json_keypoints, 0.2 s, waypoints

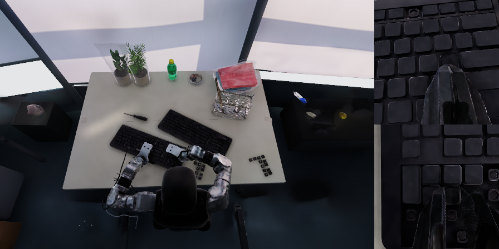R 265 42 25, 20 50 -84, 93 -38 -1, 15. L 305 169 23, 68 -34 -66, -47 -88 -3, 0. Camera -108 -10 1129, 46 -2 -89, -2 -100 1
{"right": {"points": [241.3, -18.0, 126.1, 249.0, 48.4, 25.0, 281.0, 35.3, 24.7]}, "left": {"points": [224.3, 209.4, 101.8, 300.6, 160.1, 22.7, 310.0, 177.8, 23.3]}}

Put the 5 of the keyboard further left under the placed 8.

{"right": {"points": [242.1, -19.8, 147.4, 256.4, 42.4, 45.3, 274.9, 34.8, 45.2]}, "left": {"points": [213.8, 211.9, 87.1, 282.1, 164.6, 0.0, 291.4, 182.3, -0.1]}}
